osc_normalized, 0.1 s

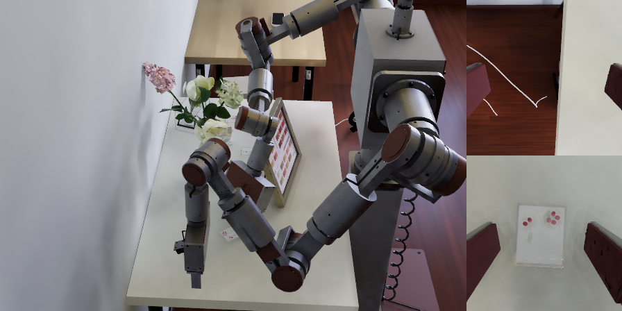R 409 123 44, 33 29 -90, 66 -75 0, 62. L 478 415 149, 2 -1 -100, -1 -100 1, 84. Camera 339 1498 1289, 4 -80 -59, -100 -5 0

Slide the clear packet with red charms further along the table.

[-0.010, -0.007, 0.033, -0.013, -0.002, 0.030, -0.44, 0.000, 0.000, 0.000, 0.000, 0.000, 0.000, -1.00]
